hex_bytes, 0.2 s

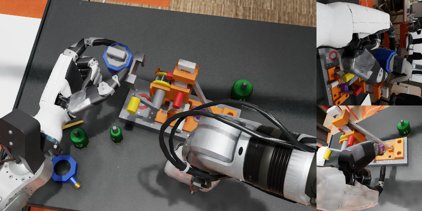R 98 635 206, 35 63 69, -31 77 -55, 27, tips 10 84 183, 0 125 182, -11 82 116, -28 85 117, -46 87 119. L -63 522 312, 90 -19 38, 39 -3 -92, 43, tips 6 -71 186, -4 -133 182, -16 -84 118, -33 -83 117, -51 -87 118. Camera 765, 0 91 41, 100 0 0

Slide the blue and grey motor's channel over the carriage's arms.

800800800800800800A2B80080080080080080080080080080080080080080080079F7F883D83789A713FFF800800800800800800800800800800800800800800800
